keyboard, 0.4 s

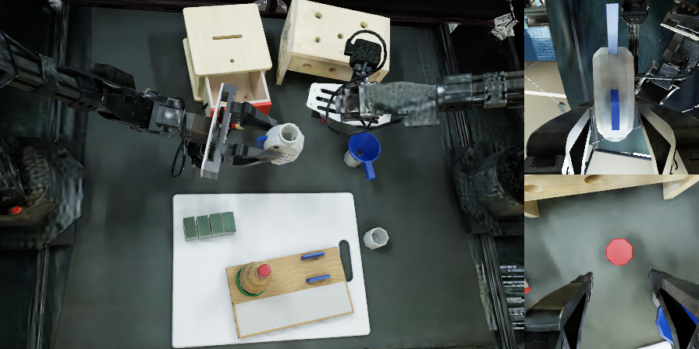R 281 782 414, 9 91 40, 98 -1 -20, 55. L 137 647 281, 99 0 -16, 16 0 99, 33. Camera 863, 16 93 33, 99 -17 0

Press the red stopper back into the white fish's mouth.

R> d4 f19 w10 j1 L> d15 f22 w7 q1 j5 x12
